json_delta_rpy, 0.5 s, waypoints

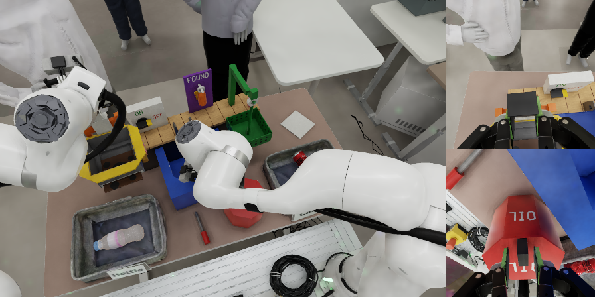R 351 -69 155, -15 -27 -95, 88 -48 -1, 36. L 591 253 430, 70 7 -71, 11 -99 0, 27. Camera 53 45 988, 48 -15 -86, -29 -96 0

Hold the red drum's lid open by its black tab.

{"right": {"position": {"x": -0.5, "y": -1.6, "z": -4.9}, "rotation": {"roll": -0.3, "pitch": -0.4, "yaw": 0.4}, "grip": 0.00}, "left": {"position": {"x": -1.3, "y": 0.8, "z": -12.7}, "rotation": {"roll": 0.0, "pitch": -1.6, "yaw": 0.0}, "grip": 0.00}}
